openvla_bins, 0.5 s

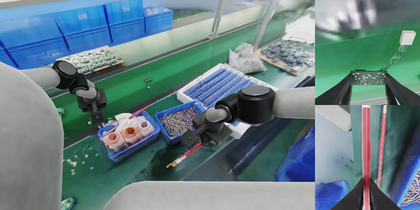R 160 122 519, 1 70 71, -56 -59 58, 7. L -269 16 669, -21 48 85, -90 25 -37, 43. Base. Camera 539, 0 -70 -71

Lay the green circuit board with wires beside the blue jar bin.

128 128 128 128 128 128 7 130 216 55 117 132 111 106 128 128 128
